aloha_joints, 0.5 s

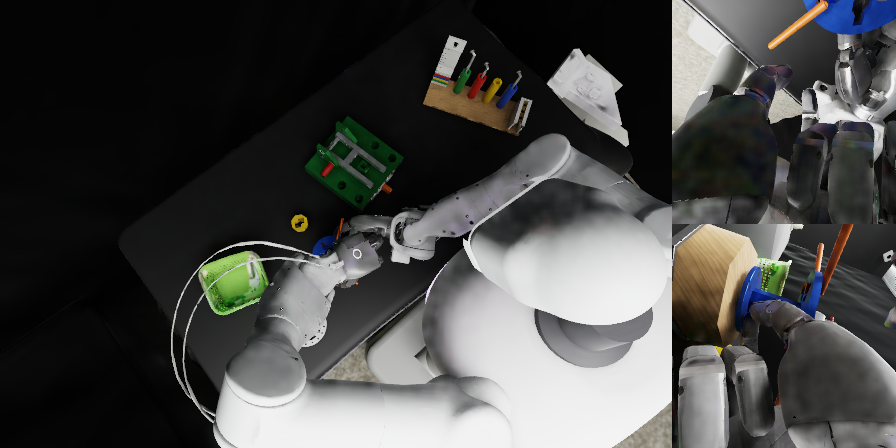R joints 58 -12 -19 73 -34 -37 6, 353 172 62, -8 94 -34, -88 10 47, 0, tips -36 -92 188, -35 -96 188, -22 -78 94, -2 -80 88, 17 -86 79. L joints 124 -43 -71 111 -123 -33 20, 277 153 145, 0 -6 -100, 16 -99 6, 20, tips -50 82 189, -49 111 190, -27 82 91, -7 83 86, 12 89 76. Camera 222 258 1208, 16 -11 -98, -59 -81 -1
[2.158, -0.759, -1.240, 1.941, -2.149, -0.584, 0.352, 0.21, -0.050, 0.082, 0.189, -0.049, 0.111, 0.190, -0.027, 0.082, 0.091, -0.007, 0.083, 0.086, 0.012, 0.089, 0.076, 1.004, -0.201, -0.326, 1.281, -0.601, -0.649, 0.100, 0.00, -0.036, -0.092, 0.188, -0.035, -0.096, 0.188, -0.022, -0.078, 0.094, -0.002, -0.080, 0.088, 0.017, -0.086, 0.079]

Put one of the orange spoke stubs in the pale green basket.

[2.213, -0.663, -1.322, 1.950, -2.141, -0.607, 0.355, 0.21, -0.050, 0.082, 0.189, -0.049, 0.111, 0.190, -0.027, 0.082, 0.091, -0.007, 0.083, 0.086, 0.012, 0.089, 0.076, 1.004, -0.201, -0.326, 1.281, -0.601, -0.649, 0.100, 0.00, -0.036, -0.092, 0.188, -0.035, -0.096, 0.188, -0.022, -0.078, 0.094, -0.002, -0.080, 0.088, 0.017, -0.086, 0.079]
